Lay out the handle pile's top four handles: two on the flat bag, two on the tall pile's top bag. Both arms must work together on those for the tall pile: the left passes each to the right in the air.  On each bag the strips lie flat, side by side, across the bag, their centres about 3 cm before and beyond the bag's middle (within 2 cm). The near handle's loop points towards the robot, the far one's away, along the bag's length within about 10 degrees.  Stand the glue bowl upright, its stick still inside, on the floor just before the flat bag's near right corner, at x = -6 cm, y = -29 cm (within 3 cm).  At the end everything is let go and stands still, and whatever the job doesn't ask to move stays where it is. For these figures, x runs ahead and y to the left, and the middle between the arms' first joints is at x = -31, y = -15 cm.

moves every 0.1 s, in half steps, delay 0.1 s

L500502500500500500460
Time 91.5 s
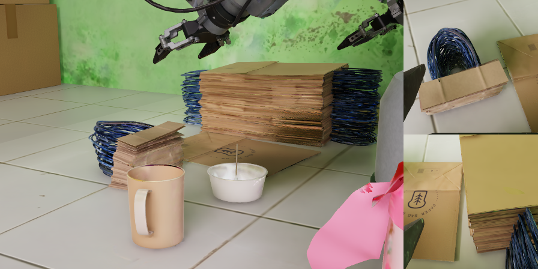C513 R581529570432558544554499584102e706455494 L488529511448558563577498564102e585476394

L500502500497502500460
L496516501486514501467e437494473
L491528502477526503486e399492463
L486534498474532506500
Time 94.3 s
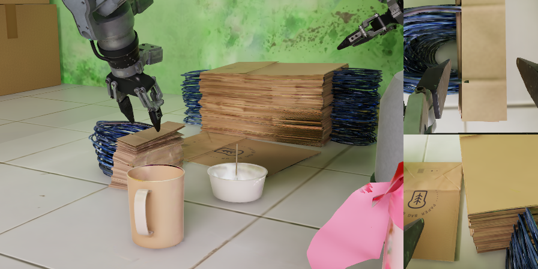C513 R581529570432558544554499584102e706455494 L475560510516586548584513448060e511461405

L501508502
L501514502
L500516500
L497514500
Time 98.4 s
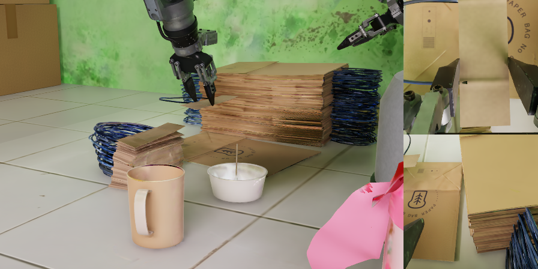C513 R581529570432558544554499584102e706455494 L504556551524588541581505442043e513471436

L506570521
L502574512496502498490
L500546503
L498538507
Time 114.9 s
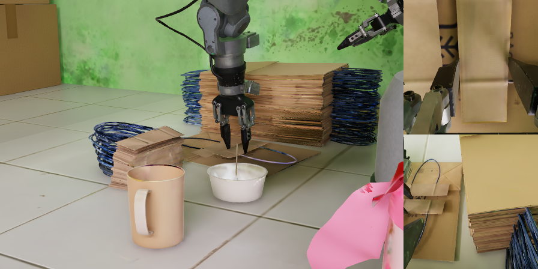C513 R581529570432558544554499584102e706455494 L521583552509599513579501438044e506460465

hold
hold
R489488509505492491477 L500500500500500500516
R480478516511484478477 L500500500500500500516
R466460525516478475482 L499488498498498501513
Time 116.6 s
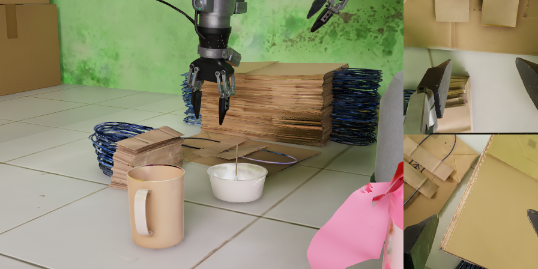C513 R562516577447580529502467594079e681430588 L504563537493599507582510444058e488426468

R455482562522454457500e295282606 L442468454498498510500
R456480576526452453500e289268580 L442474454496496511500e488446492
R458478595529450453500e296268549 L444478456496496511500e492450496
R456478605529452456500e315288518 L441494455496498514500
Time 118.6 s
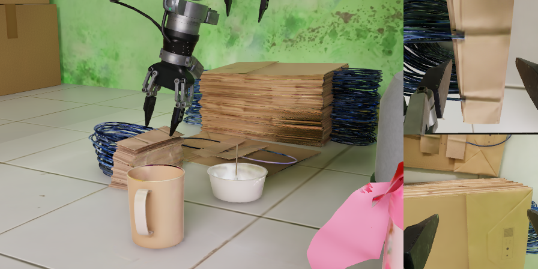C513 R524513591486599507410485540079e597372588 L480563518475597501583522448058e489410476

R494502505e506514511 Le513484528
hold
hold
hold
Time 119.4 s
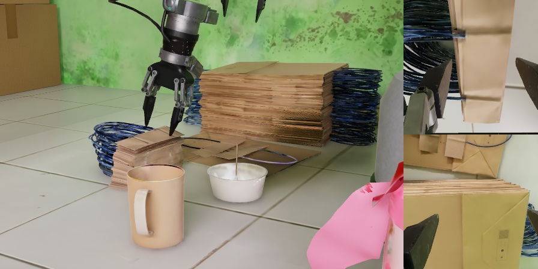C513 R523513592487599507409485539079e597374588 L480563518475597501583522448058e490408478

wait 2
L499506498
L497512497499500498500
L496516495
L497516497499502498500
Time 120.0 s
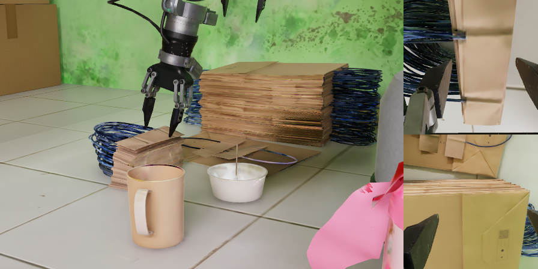C513 R523513592487599507409485539079e597374588 L479565518476597501583521448058e490409479

L500510497
L500504497
L502502496
L502502496
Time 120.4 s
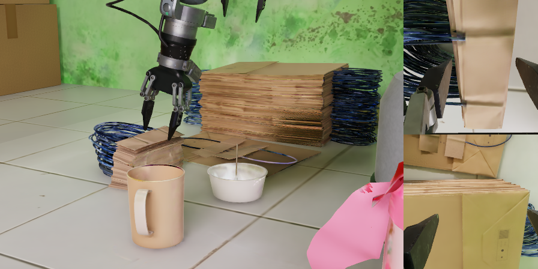C513 R523513592487599507409485539079e597374588 L479566518476597501582521447058e490410479

hold
hold
hold
L502502499
L500502500
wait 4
L500500500500500500477
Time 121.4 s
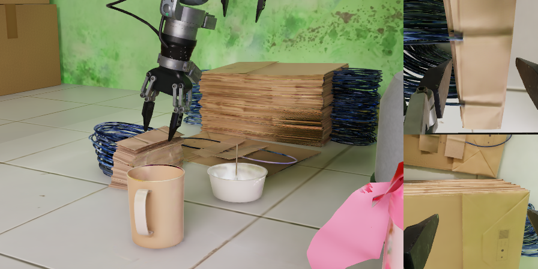C513 R523513592487599507409485539079e597374588 L480566518476597501582521447058e490410479

L500502500500500500477
L500502500500500500483
L500500500500500500489
L500500500500500500489
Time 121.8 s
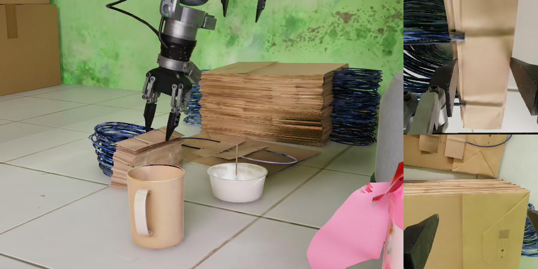C513 R523513592487599507409485539079e597374588 L479566518476597501582521447047e490410479

L500500500500500500489
L515466490
L531434481
L523448487
L512482498
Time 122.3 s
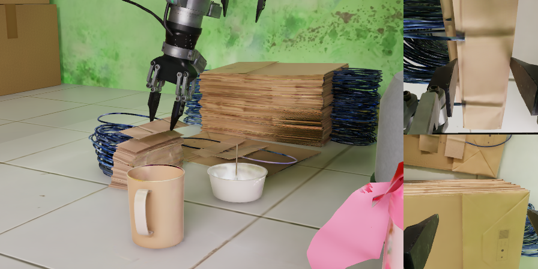C513 R523513592487599507409485539079e597374588 L483558515476597501582521447047e489404477

hold
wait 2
L500496503500502500490
L501496504500504500490
L508490517503520500490
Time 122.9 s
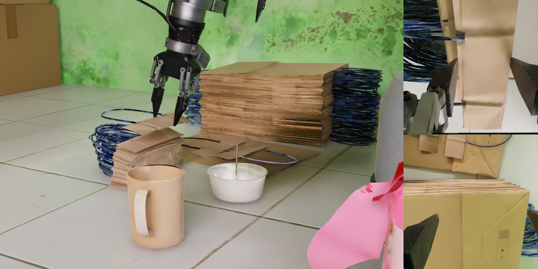C513 R523513592487599507409485539079e597374588 L483558515476597501582521446047e489402477

L516484526503536500490e515472529
Re510510510 L520480528503540503490e518468532
Re512512511 L517480527501540504490
L520482525501540504490
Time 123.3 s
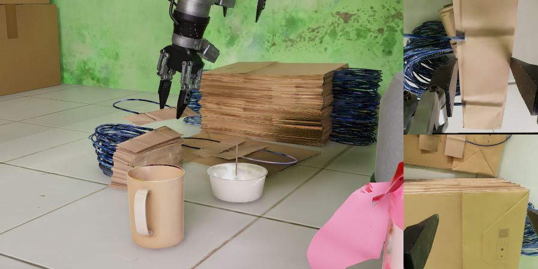C513 R524513592487599507409485539079e597375589 L486555521476597509567523429047e491398481

L519480526502540506490
L519482526502540506490e502486499
L517482527502540506490e497490493
L520482528502538506490
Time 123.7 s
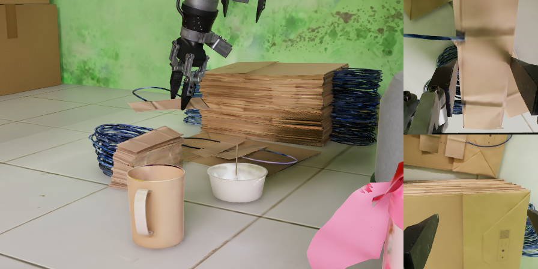C513 R523513592487599507409485539079e598375589 L490551527476595519538527412047e494394484

L522482531502538509490
Re510510510 L521482529502540512490e506490508
Re510510510 L520482528502540512490e500494500
R495500494500492500500 L521484529500536510490
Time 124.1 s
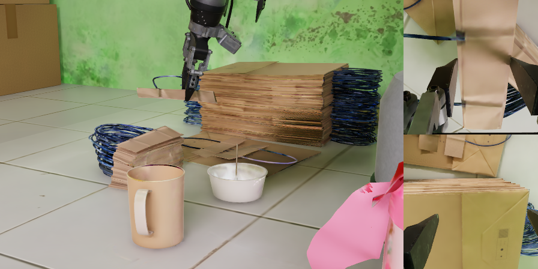C513 R524513592487599507409485539079e598376590 L493548533475593526513530405047e495392486

R488500492502484499500 L524484532500536513490
R478502489504472499500 L521484532498538514490e511494514
R472502487506464498500 L518484529497538515490e504500505
R472504481506462498500e479516494 L521484532498534517490
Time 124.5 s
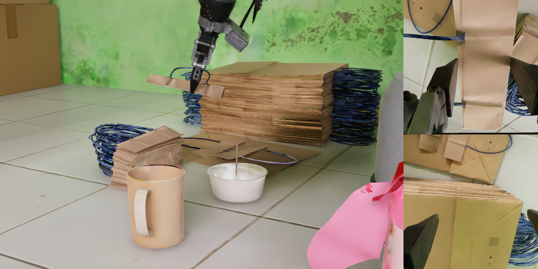C513 R519513589486599507403485521079e595377588 L497544540474591533480529406047e499390491

R469504481506460498500e483522498 L526486533498534517490
R470506478505460496500 L524486532497536518490e518498522
R467502481506462498500 L517486530496536521490e510502512
R468502482507462499500e483520495 L522488534495534519490
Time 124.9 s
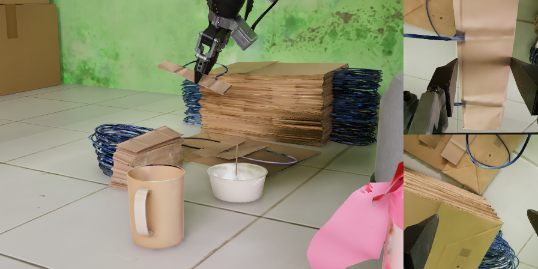C513 R513514584486599507401487491079e590379586 L501541548471587539453522414047e502389495

R472506484506460498500e488528502 L528490531494534518490
R468510477503462497500 L520486535495534522490e508508509
R465510482506462498500 L518486535495532522490e492518496
R466522484507464499500e482540497 L528490534494530518490
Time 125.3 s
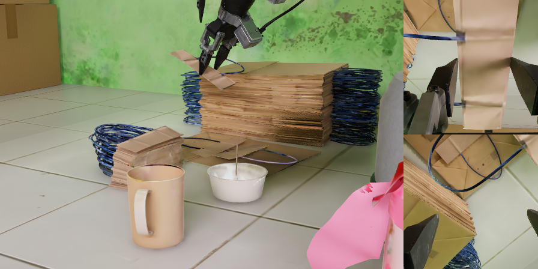C513 R506516580486599506408490463079e586384584 L506538555468585543431510429047e505390499

R471532490504470499500e489554506 L521492529494526518490
R481530489500480500500 L516494523497520513490e495518497
R486524501503492500500 L514498514496514508490e492516493
R491522502 L508498509496510508490
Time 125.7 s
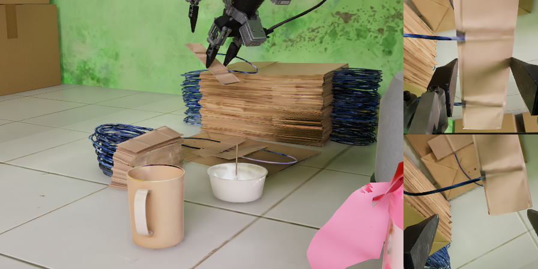C513 R502521578486599506414491449079e583390584 L509537559466583545420500439047e505393499

R495524504e510544515 L510496512498508507490
R495518507e518546522 L509498511499508506490e488516489
R496516501 L506498508498508504490e479520481
R494512502 L505502503497504503490
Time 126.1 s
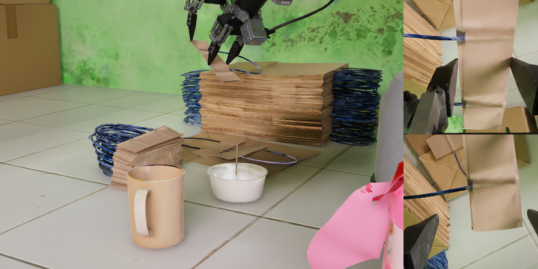C513 R502525578486599507415492448079e584397585 L510536561465582546416495445047e504395498

R495514507 L506498508498506504490
R495514504e510534510 L508498509499508506490e487520487
R498510504e516534513 L504500505e474528474
R498504501498502501460 L503504497
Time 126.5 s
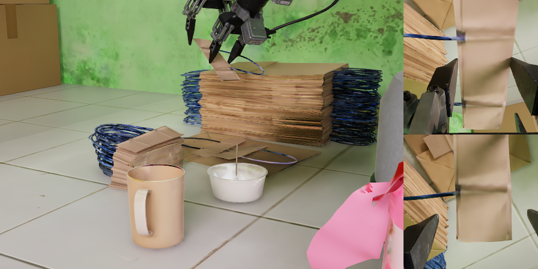C513 R501528578486599507415492448079e584400585 L511535563464581547414492449047e502397496

R498500504500500503460
R499498506501500502466
R501500504500500500485
R498500504500500500489
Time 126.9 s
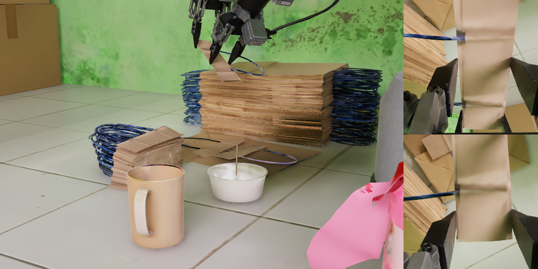C513 R501528578485599506415491448047e585402586 L511536562464581547415492448047e500399494

R500500503500500500489
R500500503500500500489
hold
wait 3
L500500500500500500514
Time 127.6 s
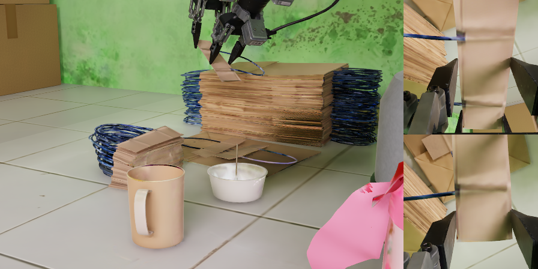C513 R501528578486599506415491448047e585402587 L511536562464581547415492448047e500399494

L500500500499500498513
L500500500499500498510
hold
hold
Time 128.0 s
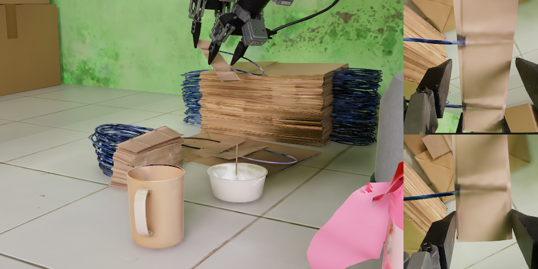C513 R501528579486599506415491448047e585402587 L511536562465582546414492449058e500399494

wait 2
L500498500502498499500
L502496499
R516500513497508500490 L508484488506486488500e461520449
R533500525493516501490 L514470479511476478500e442526418
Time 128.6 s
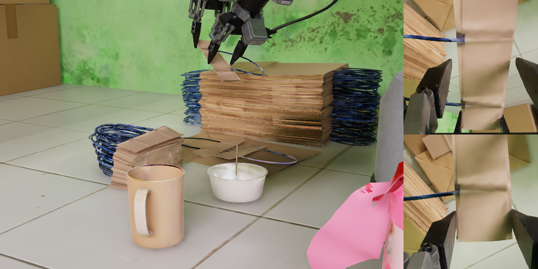C513 R501528579486599506414491449047e587402587 L511535562465581547416494447058e499400492

R542500536491518502490e560516539 L508484468513472472500
R541498531490518503490e561520538 L506498469513472472500
R540500524488518502490 L488512463511470473500
R539500525490518500490 L484520464511472473500e466546410
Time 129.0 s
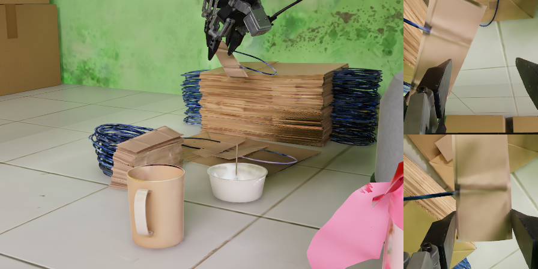C513 R511528586485599501408487463047e597404594 L510532556471583548431517430058e488406473

R538500528490518500490 L476526460509472472500e469550404
R541502531490518500490 L477528462509472472500
R541502531490516500490 L475524466509470472500
R539504530490516500490 L473526463509470472500
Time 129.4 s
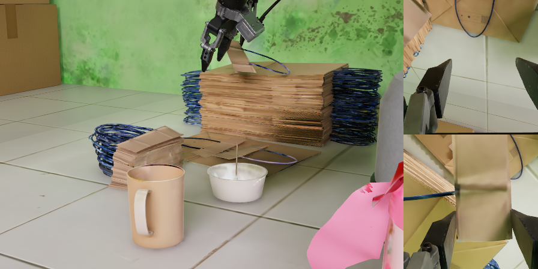C513 R518528592485599497405485474047e605405598 L506536550477584548449532420058e483412458

R537504530490518500490 L471526464509470472500
R538506528490518500490e548518515 L471528461507470474500
R538506531489518499490e547520514 L471526464507470474500
R541508531489518499490 L473526463506470472500e504532428
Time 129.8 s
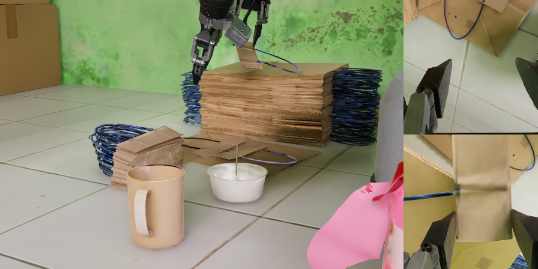C513 R526529598485598491402484488047e614406601 L500541543483585550474545414058e482418443

R538508534490518500490 L470526463504470473500e507530433
R539510533490518498490 L470526463504470473500
R539512533490518498490 L471524464504470473500
R538512534490518498490 L470526463504470473500
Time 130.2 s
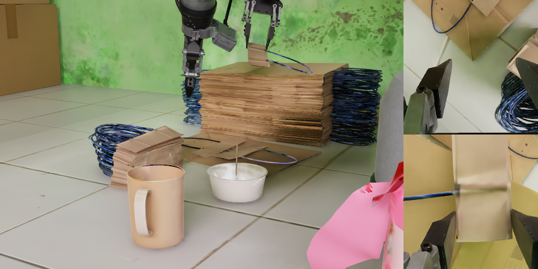C513 R535531604484598485401484501047e622409603 L494545536490586550503550414058e483423430

R540512537490518498490 L468526464503470472500
R539512535490518498490 L467526462501470473500
R539512535490518498490 L466526464500470474500
R540514534490518498490 L469528461501470473500
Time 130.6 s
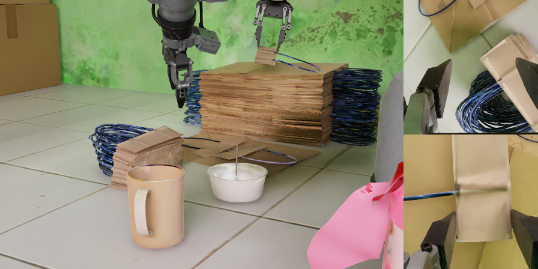C513 R544534611484596479402487517047e628412603 L488550528498586550535548419058e485425422

R539514535492518496490e527524501 L467528462501470473500
R542516536491518495490e524526498 L466530458499470473500
R538516534489518496490 L469528461497470474500
R537518537490518498490 L467530459497470474500
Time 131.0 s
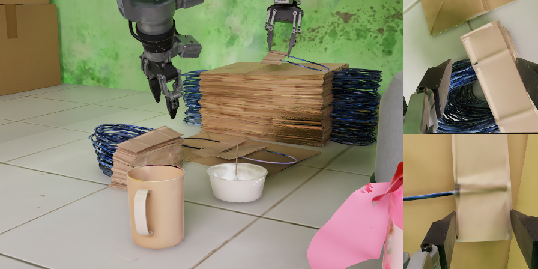C513 R551537617484595475404491528047e631415603 L483555522504586551557540429058e487428418

R523510525496512498490 L481520474499484486500e509518485
R522512521497510497490 L483522475497486487500e508518488
R519512518493510498490 L489520480498482481500
R525516521493510498490 L484524477497482484500
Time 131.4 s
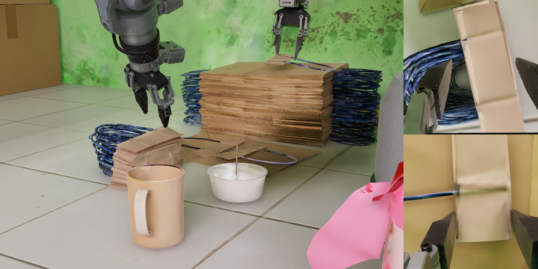C513 R557540622483594471407495537047e633418603 L478559516508585551573530439058e488431415

R514510514497506497490 L492516486498490491500
R508508509497506497490 L498514488498492491500
R505508506497506500490 L498512491500492490500
R510510510497506500490 L497514487498492491500
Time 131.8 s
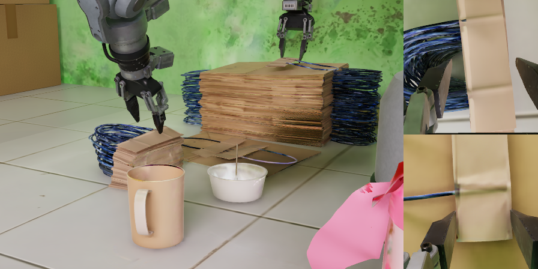C513 R560542624483594469409497542047e632420603 L476561514510585552580524445058e489432415

R510510510496506498490 L497514490498492491500
R510510512 L498514491498492491500
R508510509499504498490 L497514490498492491500
R506506508 L500512490499494493500
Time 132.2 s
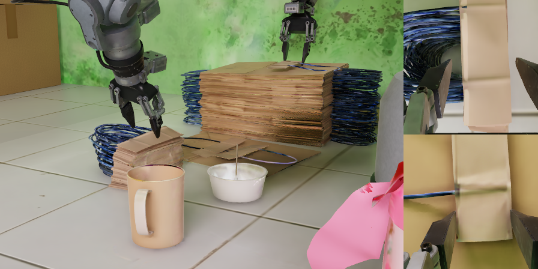C513 R562543626483593468411499545047e632422602 L475563512512585552584519450058e489433415

R503504503 L503508495
L506504498
L506502501
L506502501
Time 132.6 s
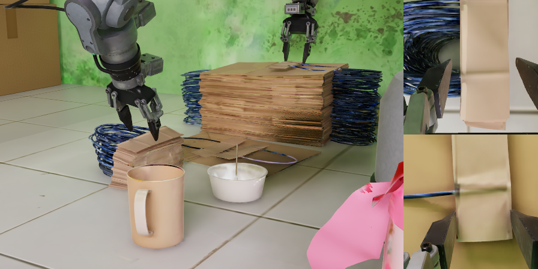C513 R562544626483593468411499545047e632422602 L474564511512585552585518451058e489434415

L506502501
L506502501
L504502499
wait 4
R503500500500500500514 L500512503
R503500500500500500513 L498524504
R503500500499500498510 L496518501
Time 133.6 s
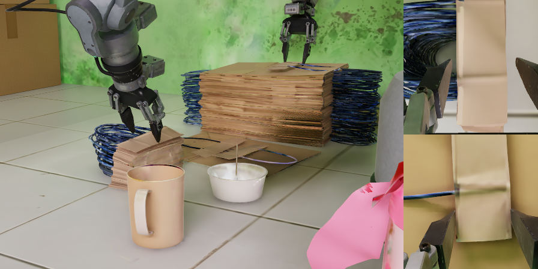C513 R562544626483593468411499545056e632422602 L475566512513584552585517450058e490435416

L492508496
R505478509 L493502498500500500477
R507458515 L496500498500500500477
R504460517 L497500497500500500483
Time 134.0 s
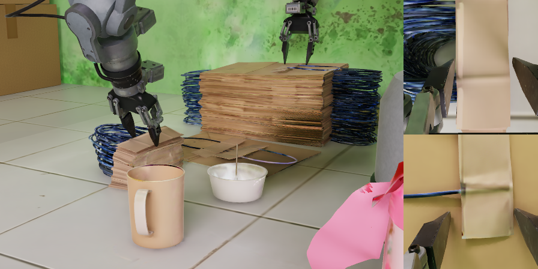C513 R564541627484593468411501545058e633421602 L475567512513584552585517450047e490435416

R500456516 L513468487500500500490
R503448516 L528436480500500500490
R498460517 L520448489500500500490
R495482507 L515478506
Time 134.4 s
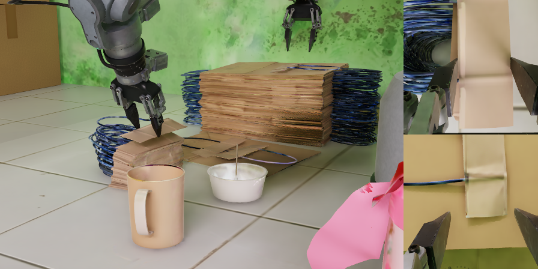C513 R565534630484593468411501545058e635417603 L477561509513585551585517451047e490432412

R496494498 L504496505
R496494501
R497494503
R497494503
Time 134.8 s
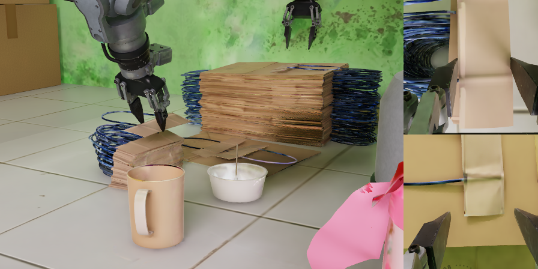C513 R565533630484593468411500545058e636417603 L479559509514585551585517450047e490431411

R497496503
R498496501
hold
hold
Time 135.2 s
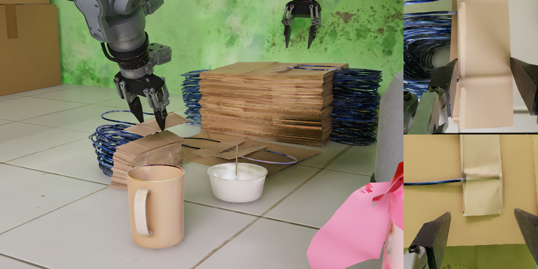C513 R564533630484593468411500545058e636416603 L478559509513585551585517450047e490430411

hold
hold
R494500492501502502520 L509490518
R487498487501502502520 L519478536501500502490
R471494467504500505515 L529468551
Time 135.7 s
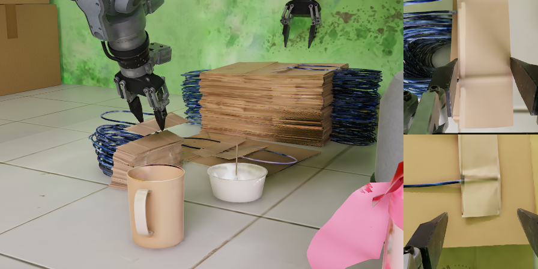C513 R563532629483593468411499546074e637415604 L480558512513585551585517450047e489430412

R457490453507500505505 L530466553504500502490
R450488438505498506500 L527468553
R449490436505498506500 L529468551504500502490
R454490440505500506500 L527468553
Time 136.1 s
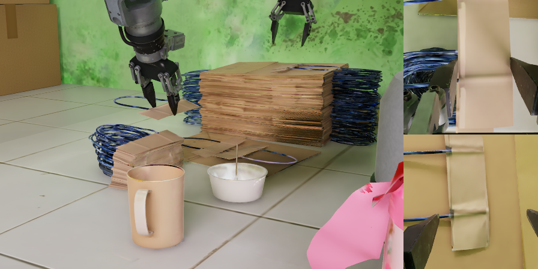C513 R555531621479594473412494547078e639413604 L484553520512585552585518451047e489430413

R452488441505500506500 L529470551504500502490
R452488441505500506500e504508499 L527470553e502512512
R451488439505500506500e502512499 L527470550504500502490e502514512
R450490438505500506500 L530474550
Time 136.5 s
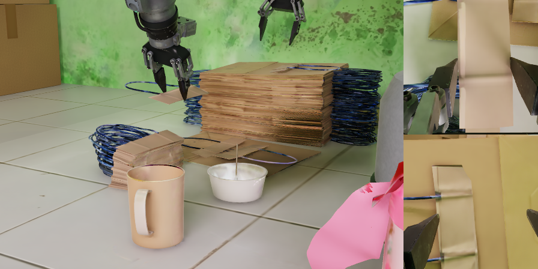C513 R544528609474594478413488548078e639413604 L489546531510584554585521452047e488431417

R451492439507500505500 L532478549
R449490436505500506500 L529476551503500500490
R450488438505498506500 L525472554504500502490
R451488439505500506500 L529476551
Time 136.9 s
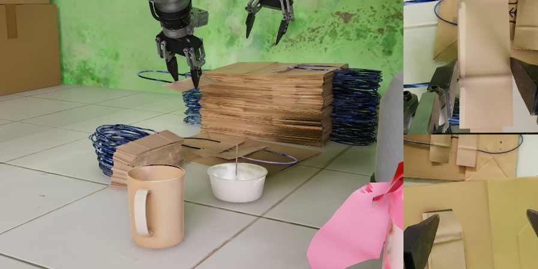C513 R536526599471594482414483549078e637414604 L494543539510583554585521452047e488433421

R450488441505500506500e480516498 L527476553504500502490
R451492439505500506500e476522496 L527476553
R450496438505500506500 L527478550504500502490
R470498460 L516484533e504512515
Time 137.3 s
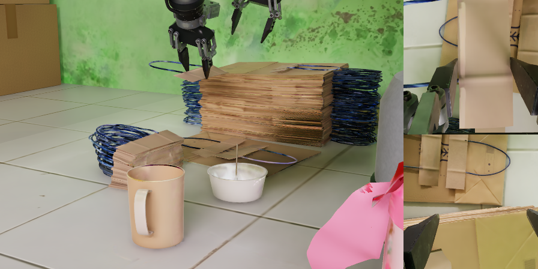C513 R525524587466593487416477549078e632416603 L500539550508582556585524452047e487435427

R475512469503498503500 L514486527
R474524477 L515490529
R472526469 L522488534
R484514487 L508492519
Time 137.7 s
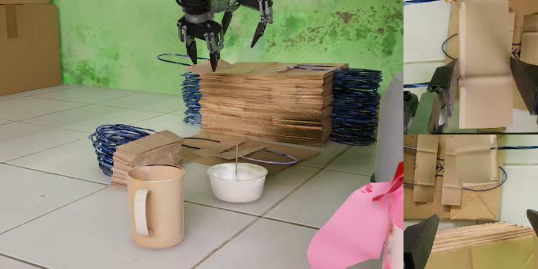C513 R519527581465593487416475548078e628419602 L504537556509582556585524452047e487436431

R490516498 L501492514
R492522499 L503492516501498502490
R492524496 L505490519
R495520497 L507492515
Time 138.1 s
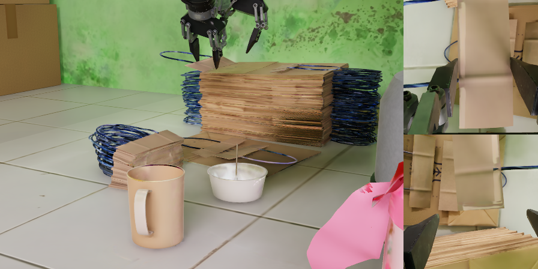C513 R518530581465593487416475548078e625421602 L505535559508582557585524453047e487437433

R496518498 L506494513
R495518497 L506492513
R495518497 L503492513503500500490e494488512
R495518497 L503492513e494486512
